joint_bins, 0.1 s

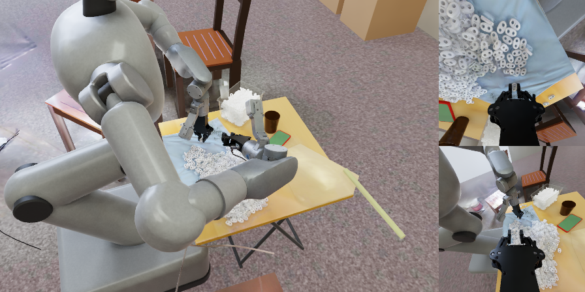R joints 32 70 -58 -99 53 6 64, 301 -135 261, -12 90 -41, 96 0 -29, 22. L joints -53 34 99 -100 25 27 -67, 279 102 39, -1 0 -100, -71 71 0, 12. Camera 1 -889 1052, 23 66 -72, 94 -33 0

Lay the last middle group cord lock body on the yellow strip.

128 128 128 128 128 128 128 83 127 146 132 116 126 132 134 19
